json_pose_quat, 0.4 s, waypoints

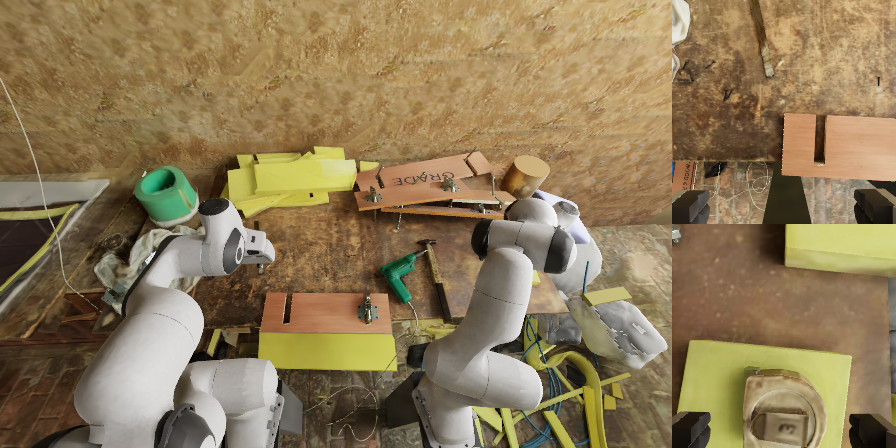R 490 -782 85, 3 -1 -100, -2 -100 1, 76. L 332 308 328, 2 1 -100, 0 -100 -1, 78. Camera -117 35 1091, 62 -2 -79, -4 -100 -1
{"right": {"position": [0.490, -0.782, 0.085], "rotation": [0.003, 1.000, -0.012, 0.015], "gripper": 0.076}, "left": {"position": [0.332, 0.308, 0.328], "rotation": [0.007, -1.000, 0.000, -0.008], "gripper": 0.078}}

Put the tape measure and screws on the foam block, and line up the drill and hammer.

{"right": {"position": [0.477, -0.706, 0.106], "rotation": [0.000, 1.000, -0.013, -0.003], "gripper": 0.077}}
